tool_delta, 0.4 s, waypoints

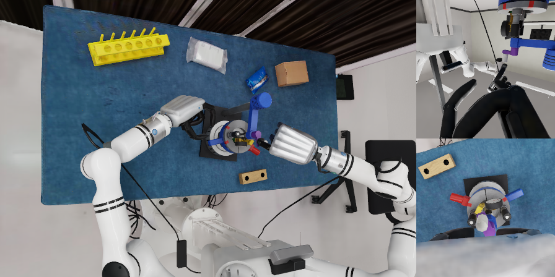R 492 671 42, 0 100 0, -97 0 23, 28, tips -11 97 119, -29 120 145, -26 72 85, -38 80 64, -56 81 57. L 327 709 74, 85 0 -53, 53 2 85, 27, tips 24 96 112, 48 124 136, 41 79 83, 54 82 67, 68 86 54. Camera 967, 42 91 6, 91 -42 0

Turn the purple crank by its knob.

R501495532500501500507t500500500i500500500r500500500 L500500500500500500507t500500500i500500500
